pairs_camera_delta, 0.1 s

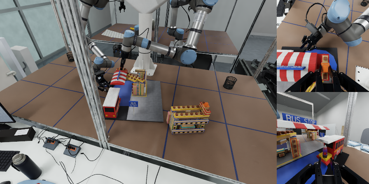R -250 -10 1228, 62 65 -44, -77 40 -50, 38. L -147 -213 1263, -26 74 62, 8 -62 78, 31. Camera 842, 0 -78 -62

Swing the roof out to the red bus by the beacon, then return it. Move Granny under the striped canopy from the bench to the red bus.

R: position x=+0 y=+1 z=-1 grip=+1 | L: position x=+17 y=-12 z=+14 grip=-31
